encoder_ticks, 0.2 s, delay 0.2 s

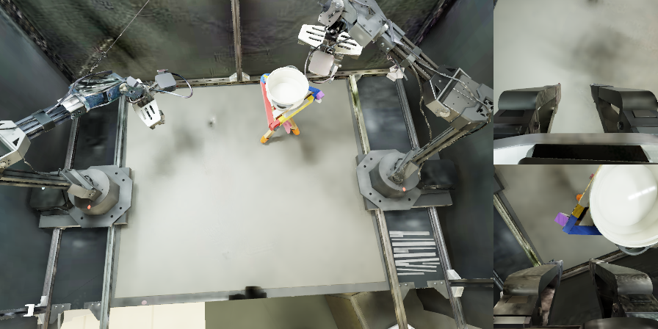R joints -43 -1 -13 -2 104 -108, 246 -225 315, 0 0 -100, 40 92 0, 27. L joints 47 -18 37 -5 57 24, 213 257 147, 11 -23 -97, -89 -46 1, 30. Camera -283 1 1022, 34 -1 -94, -5 -100 -1
1558,2035,1896,2030,3235,821,27,2580,1843,2474,1994,2694,2322,30

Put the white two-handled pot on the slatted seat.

1460,2027,1878,2032,3241,821,28,2580,1843,2474,1994,2694,2322,30
